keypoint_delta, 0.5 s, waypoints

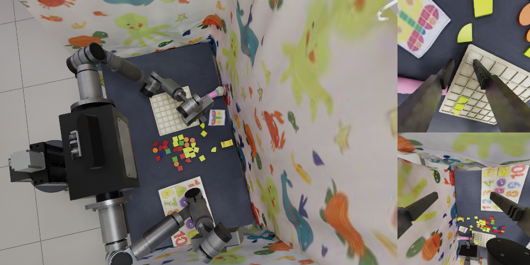R 100 1120 -173, 28 96 5, -94 28 -20, 92. L -5 1410 332, 0 100 -1, -76 -1 -65, 32. Camera 1439, 0 98 18, 100 0 0

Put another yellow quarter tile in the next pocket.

L521500469509501500494500503
